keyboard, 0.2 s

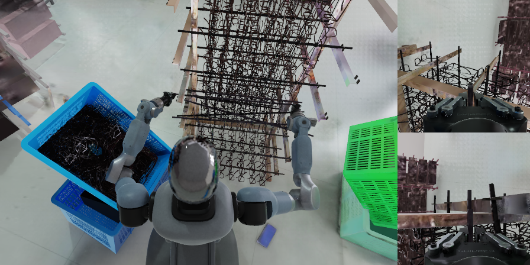R 617 960 879, 26 42 87, -5 90 -43, 13. L -132 954 952, 42 41 81, 6 -90 43, 13. Camera 1676, 2 82 57, 100 -2 0

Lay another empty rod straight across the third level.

R> d7 f1 w10 i1 x13 L> d7 f3 w6 i1 x13
